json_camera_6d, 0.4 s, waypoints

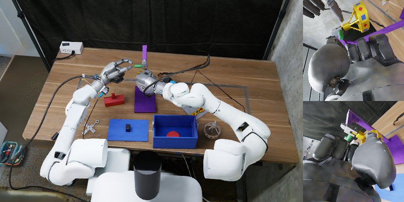R -21 -126 1318, 3 -45 89, 100 7 0, 36, tips 9 -137 239, 13 -185 243, 17 -136 140, 37 -141 133, 51 -143 120. L -103 -174 1324, 99 -13 -9, 0 -57 82, 34, tips -38 142 238, -36 184 239, -8 145 143, 13 145 141, 30 153 122. Camera 1292, 1 -59 -81
{"right": {"position": [-0.021, -0.126, 1.318], "rotation": [0.060, -0.892, -0.448, 0.998, 0.069, -0.002], "gripper": 0.036, "thumb": [0.009, -0.137, 0.239], "index": [0.013, -0.185, 0.243], "middle": [0.017, -0.136, 0.140], "ring": [0.037, -0.141, 0.133], "little": [0.051, -0.143, 0.120]}, "left": {"position": [-0.103, -0.174, 1.324], "rotation": [0.157, 0.814, 0.559, 0.003, -0.566, 0.824], "gripper": 0.034, "thumb": [-0.038, 0.142, 0.238], "index": [-0.036, 0.184, 0.239], "middle": [-0.008, 0.145, 0.143], "ring": [0.013, 0.145, 0.141], "little": [0.030, 0.153, 0.122]}}

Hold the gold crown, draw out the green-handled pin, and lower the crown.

{"right": {"position": [-0.033, -0.138, 1.314], "rotation": [0.019, -0.868, -0.496, 1.000, 0.018, 0.006], "gripper": 0.038, "thumb": [0.009, -0.137, 0.239], "index": [0.014, -0.185, 0.243], "middle": [0.017, -0.136, 0.140], "ring": [0.037, -0.141, 0.133], "little": [0.051, -0.143, 0.120]}, "left": {"position": [-0.102, -0.174, 1.324], "rotation": [0.155, 0.815, 0.558, 0.003, -0.565, 0.825], "gripper": 0.035, "thumb": [-0.038, 0.142, 0.238], "index": [-0.036, 0.184, 0.239], "middle": [-0.008, 0.145, 0.143], "ring": [0.013, 0.145, 0.141], "little": [0.030, 0.153, 0.122]}}
